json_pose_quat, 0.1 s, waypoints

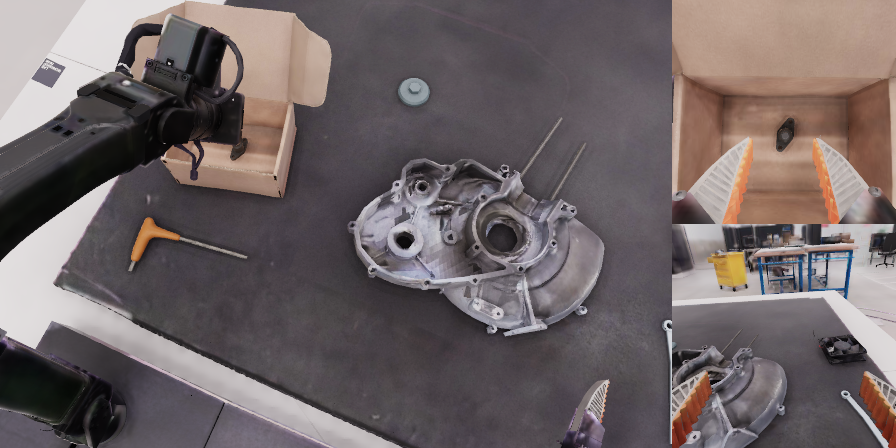R 242 -296 197, 100 -4 -8, -5 -100 -5, 90. L 427 296 128, 52 13 -84, 23 -97 -1, 35. Camera 134 3 750, 31 12 -94, 37 -93 0
{"right": {"position": [0.242, -0.296, 0.197], "rotation": [0.004, -0.733, 0.035, -0.679], "gripper": 0.090}, "left": {"position": [0.427, 0.296, 0.128], "rotation": [0.036, -0.953, -0.112, -0.278], "gripper": 0.035}}

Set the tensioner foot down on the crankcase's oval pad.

{"left": {"position": [0.434, 0.297, 0.105], "rotation": [0.029, -0.964, -0.114, -0.241], "gripper": 0.034}}
